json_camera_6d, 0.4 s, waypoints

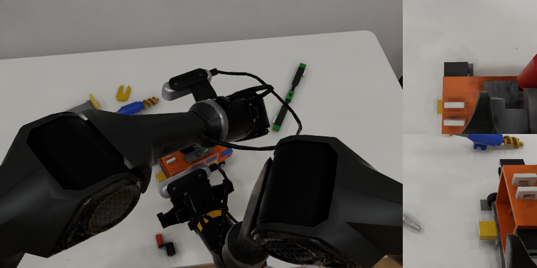R -39 93 698, -42 -40 81, 87 -42 25, 24. L -15 -3 691, -33 10 94, 86 -37 35, 57. Camera 718, 0 -51 -86
{"right": {"position": [-0.039, 0.093, 0.698], "rotation": [-0.240, -0.816, -0.526, 0.873, -0.418, 0.250], "gripper": 0.024}, "left": {"position": [-0.015, -0.003, 0.691], "rotation": [-0.383, -0.923, -0.033, 0.862, -0.371, 0.346], "gripper": 0.057}}

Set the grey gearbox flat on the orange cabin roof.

{"right": {"position": [-0.039, 0.093, 0.698], "rotation": [-0.241, -0.816, -0.525, 0.873, -0.419, 0.250], "gripper": 0.015}, "left": {"position": [-0.018, -0.001, 0.692], "rotation": [-0.405, -0.913, -0.046, 0.867, -0.399, 0.298], "gripper": 0.046}}
